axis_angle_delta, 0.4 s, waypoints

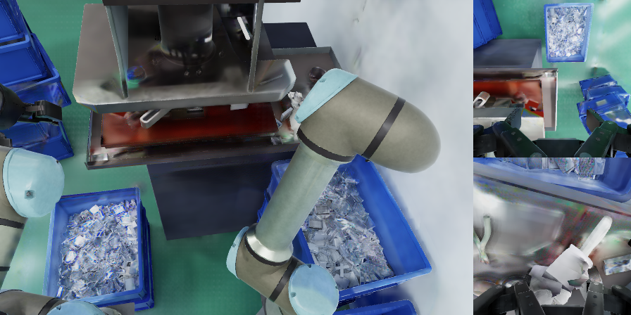R 623 -494 75, 53 13 -84, -24 97 0, 61. L 372 297 440, 47 -3 -88, 2 100 -2, 88. Camera -113 5 995, 53 -16 -83, -17 -98 8

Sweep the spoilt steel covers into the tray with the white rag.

right position: -0.7 0.0 2.7; rotation: -0.15 -0.73 0.67 0.1; gripper: 7.6
left gripper: 8.8
